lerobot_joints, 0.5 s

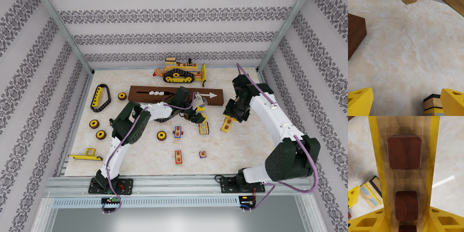R joints 6 85 74 -70 -1 37, 285 -266 150, 16 4 -99, -49 -87 -11, 31. L joints -38 132 89 5 42 14, 357 -155 58, -1 -89 -46, -97 -10 22, 66. Camera -102 2 848, 49 1 -87, -1 -100 -1
{"right_j1.pos": 6.3, "right_j2.pos": 85.0, "right_j3.pos": 74.1, "right_j4.pos": -69.7, "right_j5.pos": -1.4, "right_j6.pos": 37.1, "right_grip.pos": 34, "left_j1.pos": -38.4, "left_j2.pos": 132.2, "left_j3.pos": 89.3, "left_j4.pos": 5.0, "left_j5.pos": 42.4, "left_j6.pos": 14.2, "left_grip.pos": 71}

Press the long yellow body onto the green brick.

{"right_j1.pos": 6.6, "right_j2.pos": 82.6, "right_j3.pos": 75.9, "right_j4.pos": -68.1, "right_j5.pos": -0.5, "right_j6.pos": 37.4, "right_grip.pos": 0, "left_j1.pos": -41.7, "left_j2.pos": 126.1, "left_j3.pos": 97.1, "left_j4.pos": -20.7, "left_j5.pos": 31.3, "left_j6.pos": -1.4, "left_grip.pos": 70}
